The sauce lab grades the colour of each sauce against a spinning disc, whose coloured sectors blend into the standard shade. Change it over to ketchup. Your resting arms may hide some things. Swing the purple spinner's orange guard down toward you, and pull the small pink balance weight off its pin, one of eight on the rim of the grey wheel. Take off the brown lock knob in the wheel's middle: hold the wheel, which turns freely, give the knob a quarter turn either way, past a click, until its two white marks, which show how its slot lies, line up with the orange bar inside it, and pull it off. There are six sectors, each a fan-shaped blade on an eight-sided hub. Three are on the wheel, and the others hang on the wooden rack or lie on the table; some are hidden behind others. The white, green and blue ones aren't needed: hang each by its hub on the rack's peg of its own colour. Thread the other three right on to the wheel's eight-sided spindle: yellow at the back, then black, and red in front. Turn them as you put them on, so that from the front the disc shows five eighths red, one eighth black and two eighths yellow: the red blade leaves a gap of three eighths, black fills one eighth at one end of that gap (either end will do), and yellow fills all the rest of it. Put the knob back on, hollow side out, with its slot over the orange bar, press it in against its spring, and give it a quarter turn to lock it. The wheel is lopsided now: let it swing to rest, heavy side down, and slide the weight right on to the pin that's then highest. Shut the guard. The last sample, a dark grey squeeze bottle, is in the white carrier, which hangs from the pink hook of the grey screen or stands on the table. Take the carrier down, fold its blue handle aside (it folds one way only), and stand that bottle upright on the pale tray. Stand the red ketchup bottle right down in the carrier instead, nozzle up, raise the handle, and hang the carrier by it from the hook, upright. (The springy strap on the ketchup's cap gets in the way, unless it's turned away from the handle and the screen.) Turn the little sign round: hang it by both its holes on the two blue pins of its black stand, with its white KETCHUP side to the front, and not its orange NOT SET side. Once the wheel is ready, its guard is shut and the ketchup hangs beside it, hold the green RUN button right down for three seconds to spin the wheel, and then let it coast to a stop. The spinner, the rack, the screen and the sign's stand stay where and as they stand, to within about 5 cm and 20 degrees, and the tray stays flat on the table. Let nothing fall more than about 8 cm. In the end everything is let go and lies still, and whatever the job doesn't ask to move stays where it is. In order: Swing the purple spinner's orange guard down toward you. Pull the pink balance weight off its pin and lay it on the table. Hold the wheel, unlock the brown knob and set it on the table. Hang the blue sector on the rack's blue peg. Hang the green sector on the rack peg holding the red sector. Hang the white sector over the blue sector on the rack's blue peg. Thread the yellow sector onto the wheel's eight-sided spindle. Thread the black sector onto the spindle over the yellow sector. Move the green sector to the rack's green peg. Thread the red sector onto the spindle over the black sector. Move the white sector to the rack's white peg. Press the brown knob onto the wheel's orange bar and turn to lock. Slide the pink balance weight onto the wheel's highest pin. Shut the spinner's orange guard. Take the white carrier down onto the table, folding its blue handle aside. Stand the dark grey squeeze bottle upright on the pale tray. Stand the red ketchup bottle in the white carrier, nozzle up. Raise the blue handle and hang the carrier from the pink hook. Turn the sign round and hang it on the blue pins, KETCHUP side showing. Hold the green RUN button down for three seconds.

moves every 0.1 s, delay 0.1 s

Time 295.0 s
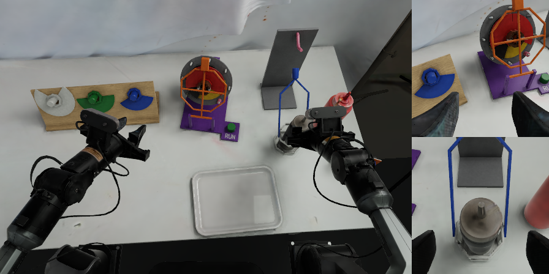C566 R568670336496573568600507499078 L451652328531551580593502463046

R498507494
R498507494
R498507494
R498505495
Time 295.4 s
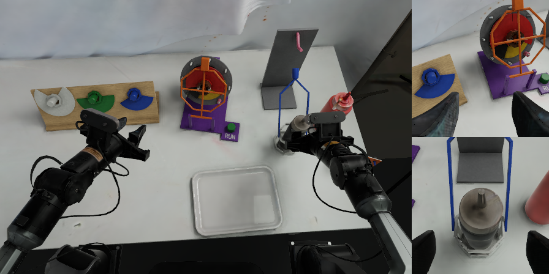C566 R569672334496573569600507498078 L451652328531551580593502463046

R498503497
R498501498
R498500499
R498500499
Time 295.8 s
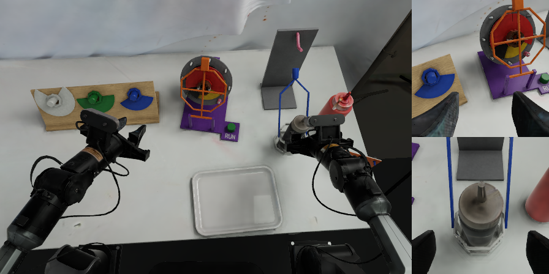C566 R568673334496572569600507499078 L451652328531551580593502463046

R498500499
hold
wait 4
R501509508499500500500
R502517516
